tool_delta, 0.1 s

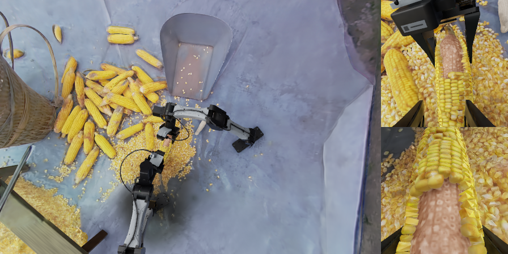R -134 1240 197, -16 65 -74, -92 18 35, 61. L -174 1155 107, 21 63 75, 93 12 -36, 36. Camera 1320, 0 98 22, 100 0 0

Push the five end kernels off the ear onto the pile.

R504504503501509498459 L495505512501500499499
